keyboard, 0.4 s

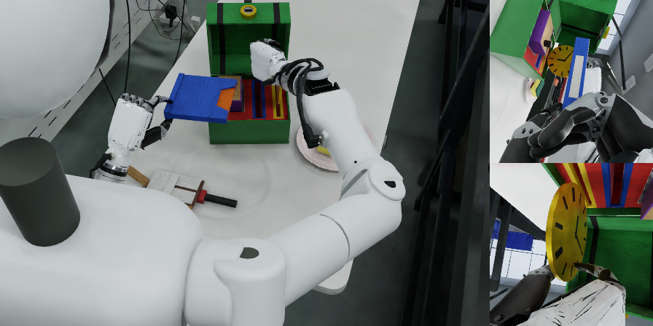R 78 758 922, 36 41 84, -93 14 33, 8, tips 10 112 189, 8 153 198, -6 116 148, -24 121 145, -43 126 152. L -154 742 755, 83 11 54, -2 -98 22, 21, tips 36 107 187, 39 161 196, 43 120 148, 60 122 142, 74 130 132. Camera 938, 0 77 63, 100 0 0

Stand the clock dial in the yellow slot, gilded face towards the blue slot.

R> a2 f5 w5 x8 L> x21
